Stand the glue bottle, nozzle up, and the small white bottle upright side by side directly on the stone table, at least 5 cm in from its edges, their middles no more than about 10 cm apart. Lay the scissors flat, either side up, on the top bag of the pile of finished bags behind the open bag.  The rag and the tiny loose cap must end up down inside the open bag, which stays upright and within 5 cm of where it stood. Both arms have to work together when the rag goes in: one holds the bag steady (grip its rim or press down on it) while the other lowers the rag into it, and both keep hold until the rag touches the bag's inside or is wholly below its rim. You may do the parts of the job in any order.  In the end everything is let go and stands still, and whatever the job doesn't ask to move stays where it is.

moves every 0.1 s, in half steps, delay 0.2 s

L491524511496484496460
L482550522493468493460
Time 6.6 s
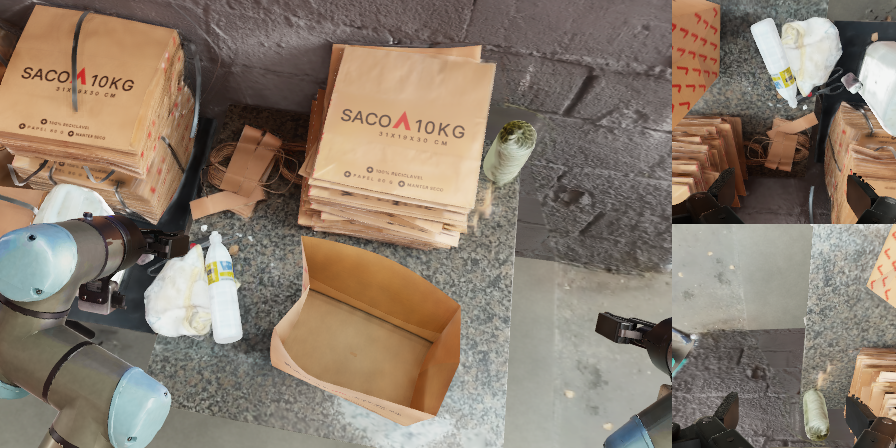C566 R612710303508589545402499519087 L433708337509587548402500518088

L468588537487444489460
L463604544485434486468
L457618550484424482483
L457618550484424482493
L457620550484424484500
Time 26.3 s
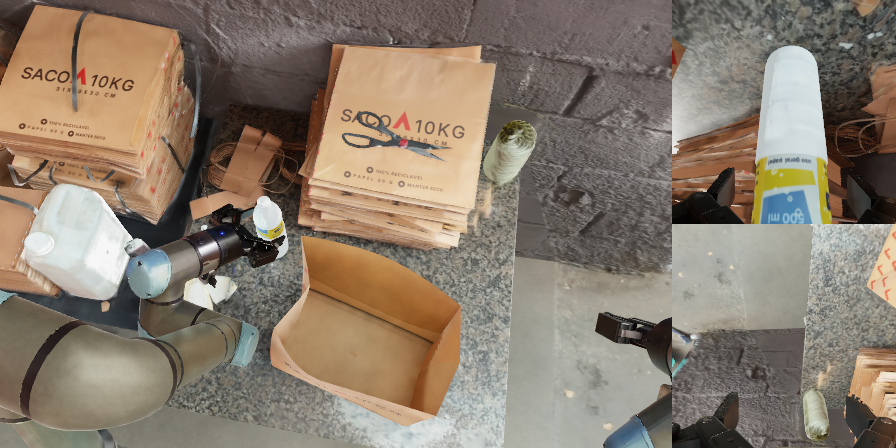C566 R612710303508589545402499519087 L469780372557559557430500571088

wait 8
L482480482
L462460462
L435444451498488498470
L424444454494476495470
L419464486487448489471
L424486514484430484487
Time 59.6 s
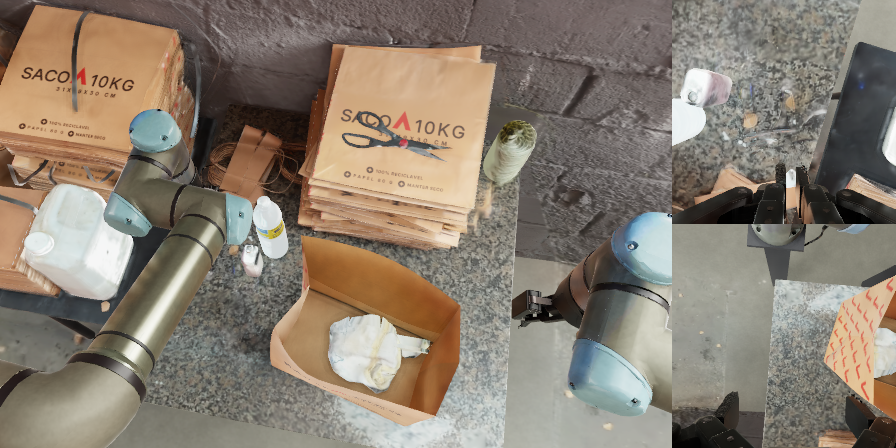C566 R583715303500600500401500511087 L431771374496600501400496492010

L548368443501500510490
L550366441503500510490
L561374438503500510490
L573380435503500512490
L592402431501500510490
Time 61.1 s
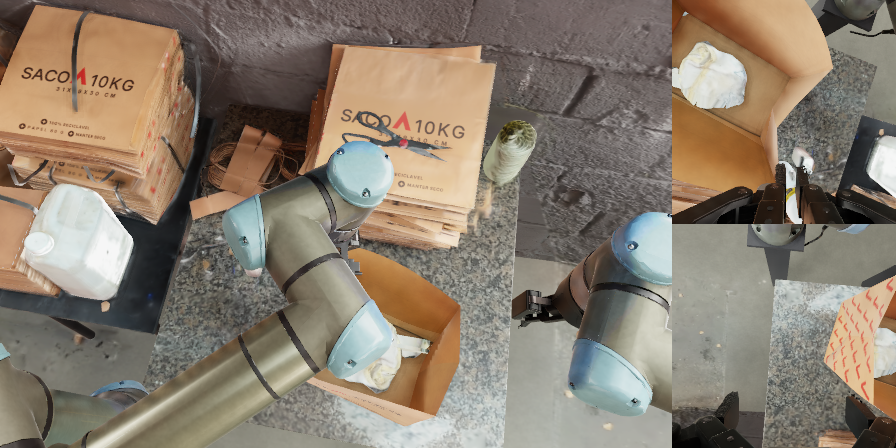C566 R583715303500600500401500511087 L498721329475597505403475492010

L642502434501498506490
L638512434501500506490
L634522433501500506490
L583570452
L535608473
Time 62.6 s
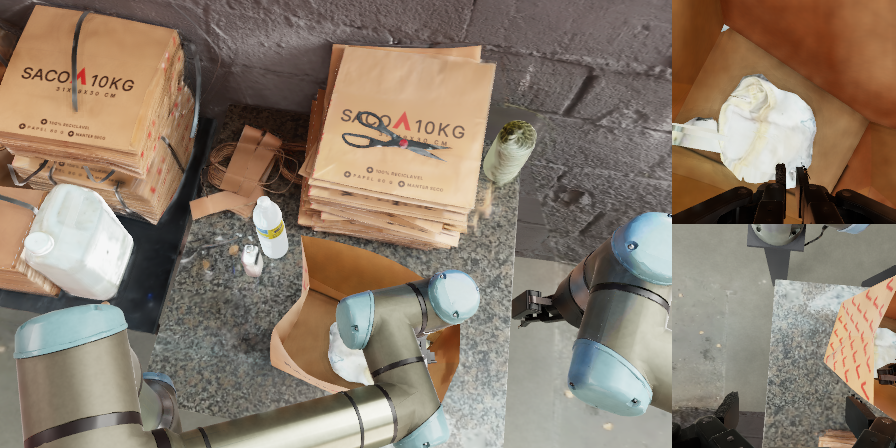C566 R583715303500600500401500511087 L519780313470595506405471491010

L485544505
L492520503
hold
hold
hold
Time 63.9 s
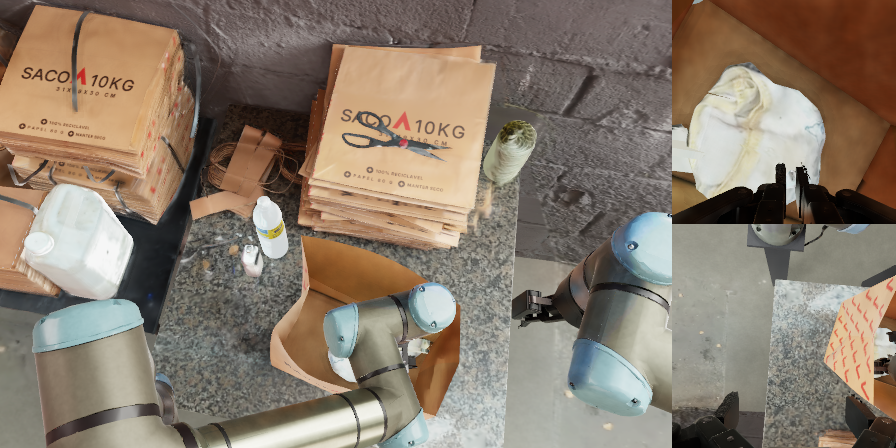C566 R583715303500600500401500511087 L515792314469595506405470491010

L498504500
L498506500
L498506500
L498506500
L498506500
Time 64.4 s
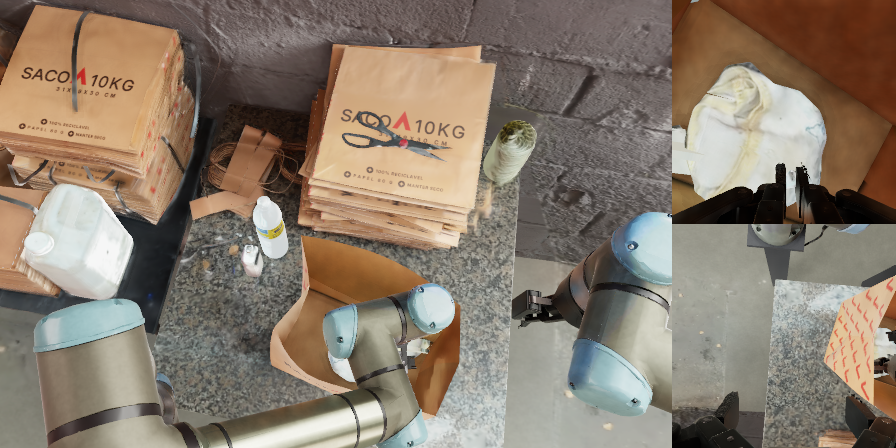C566 R583715303500600500401500511087 L515793314469595506405470491010

L498506500
L498506500
L498506502
L498506502
L498506502
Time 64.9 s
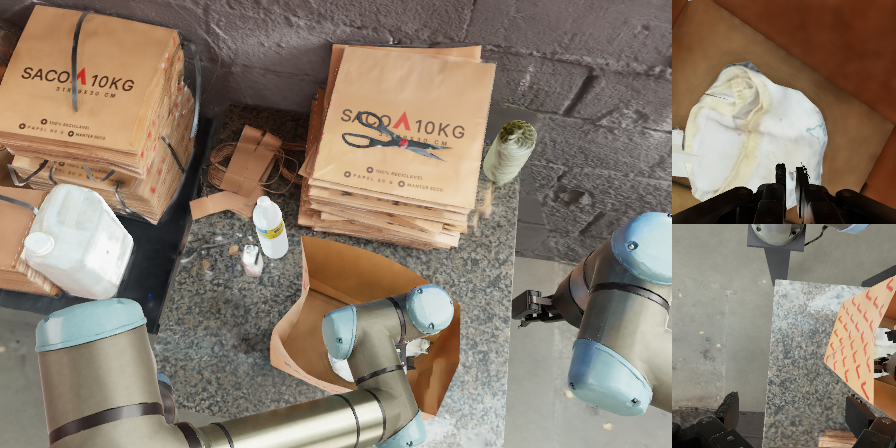C566 R583715303500600500401500511087 L515794314469595506405470491010

L498506500
L496506500
L498506500
L498504500500500500514
L500502500500500500514
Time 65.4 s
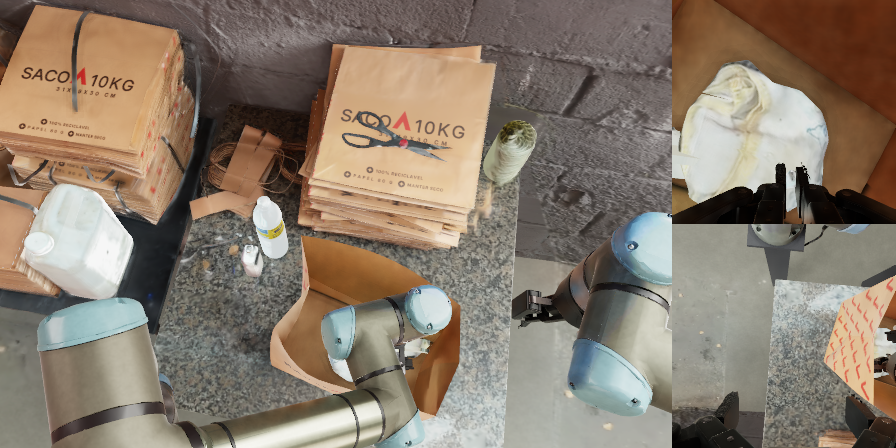C566 R583715303500600500401500511087 L514795314469595506405470491010

L500500500500500500514
L500500500500500500506
hold
hold
hold
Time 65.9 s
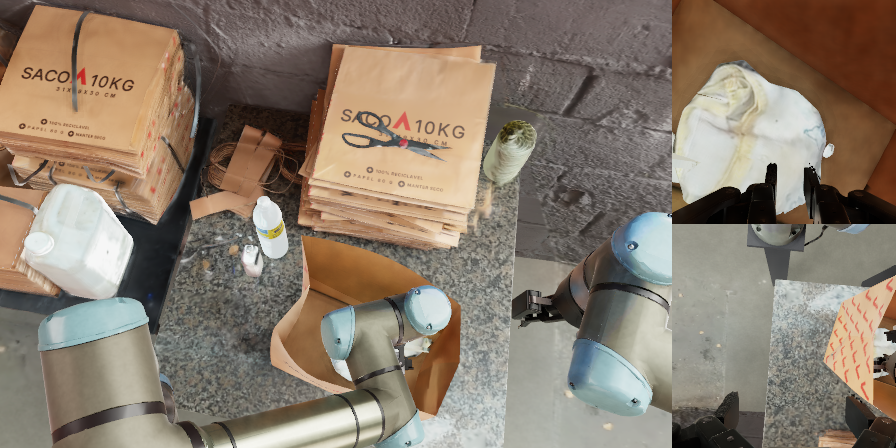C566 R583715303500600500401500511087 L514795314469595506405470492024

hold
hold
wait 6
L510468497
L521438496
L537390494
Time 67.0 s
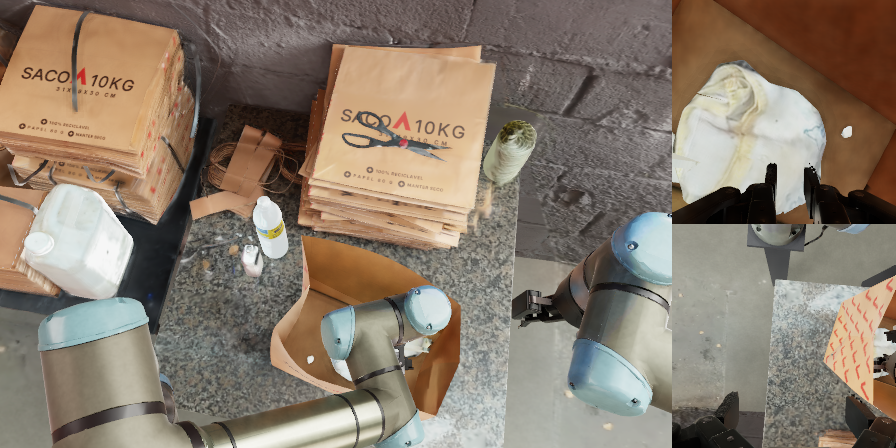C566 R583715303500600500401500511087 L514795314469595506405469492024

L543372492
L547354489
L547356489
L547356489
L547356491
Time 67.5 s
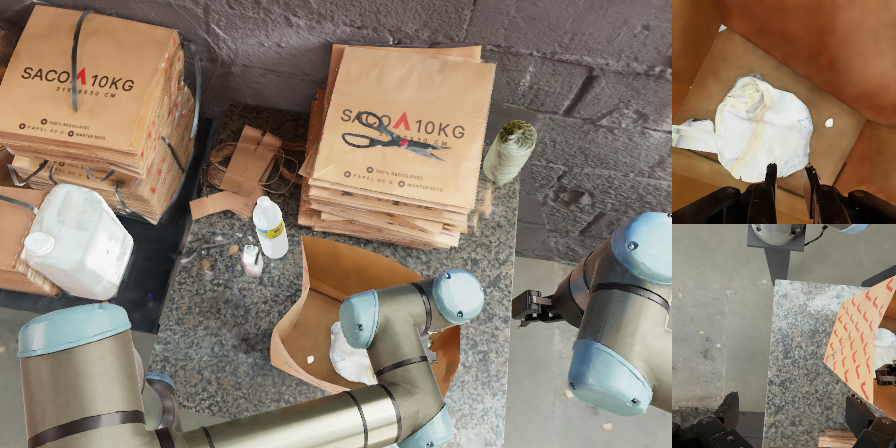C566 R583715303500600500401500511087 L523767313469595506405469492024

L547356489
L547358489
L539358492
L528356497
L468390515500500500540
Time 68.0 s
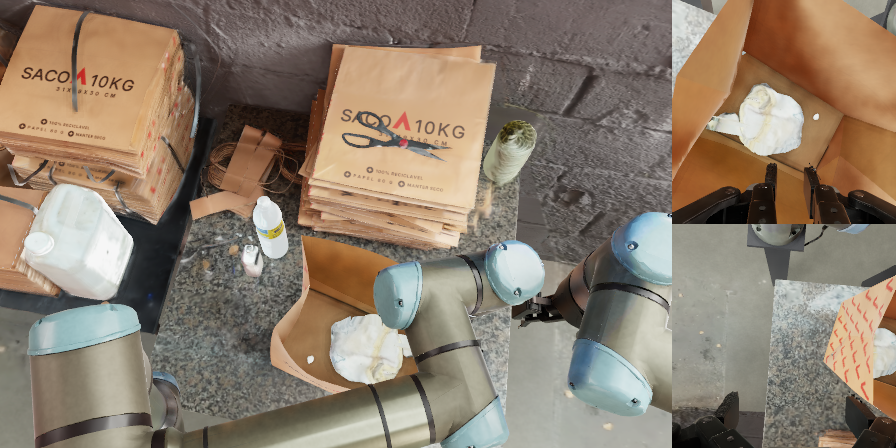C566 R583715303500600500401500511087 L534734311469595506405470492024

L414424531500500500540
L366466546500500500540
L360478548500500500540
L356490547500500500539
L358490548500500500527
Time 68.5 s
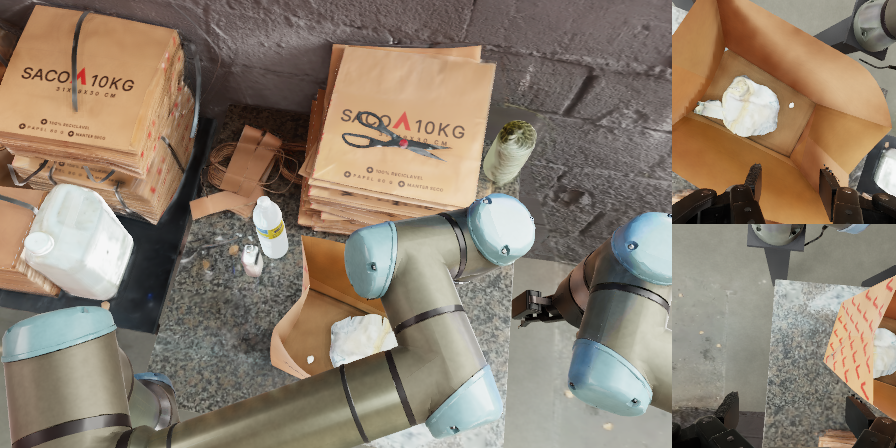C566 R583715303500600500401500511087 L516718317469595506405470492061

L358490548500500500515
L358490548
L358488548
L363490546
L387492539
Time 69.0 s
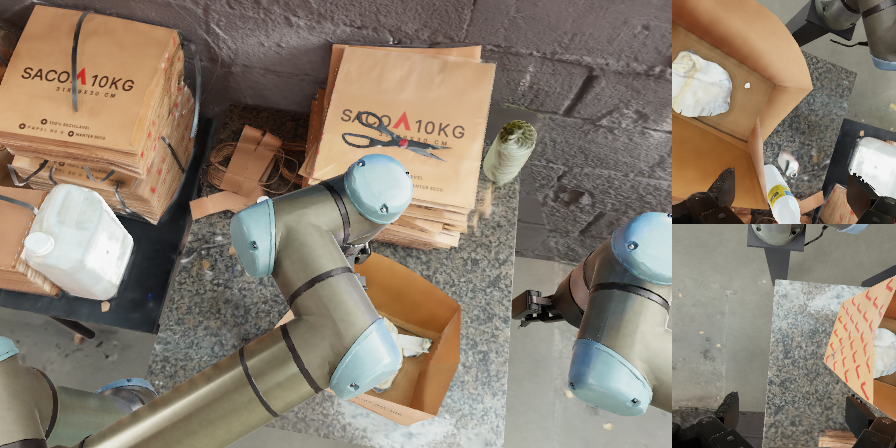C566 R583715303500600500401500511087 L484715328469595506405469492088

L413494529
L456496516
L481498506
hold
hold
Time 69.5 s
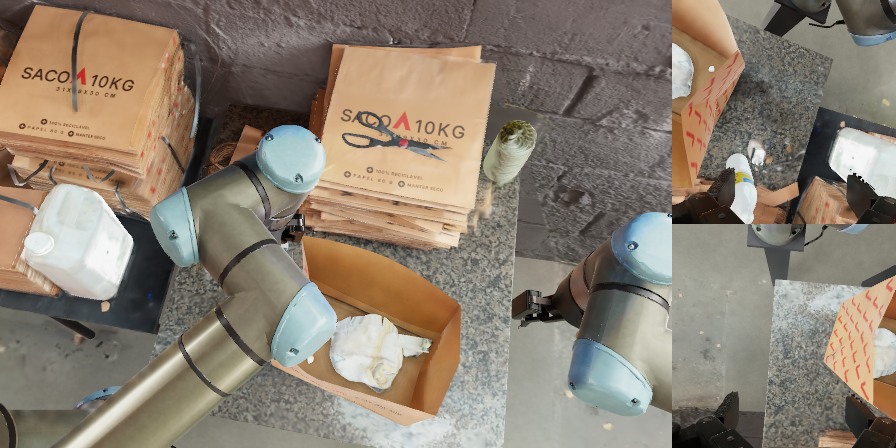C566 R583715303500600500401500511087 L467714334469595506405469492088

hold
hold
hold
hold
hold
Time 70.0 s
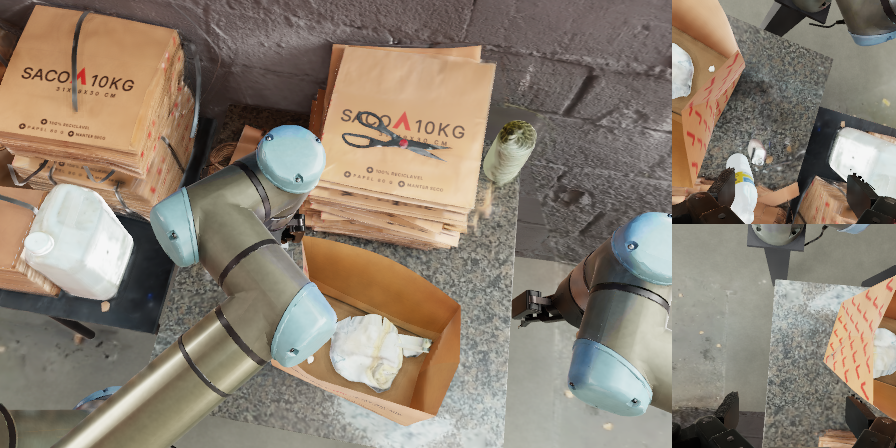C566 R583715303500600500401500511087 L467714334469595506405469492088

hold
hold
hold
hold
hold
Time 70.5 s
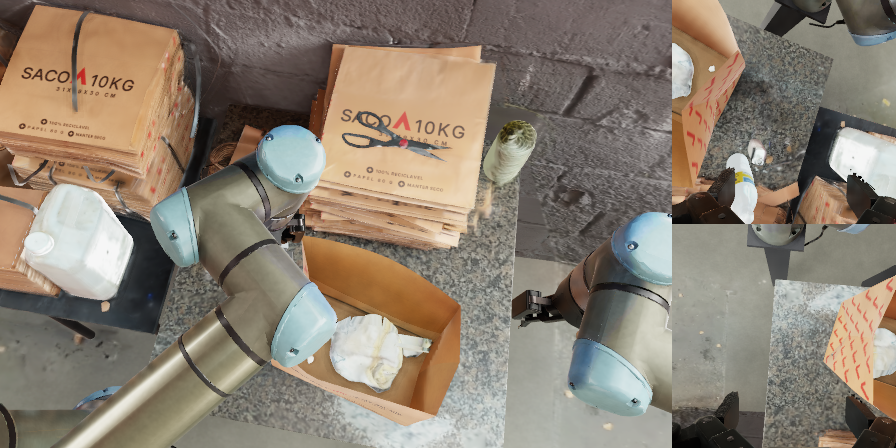C566 R583715303500600500401500511087 L467714334469595506405470492088

done
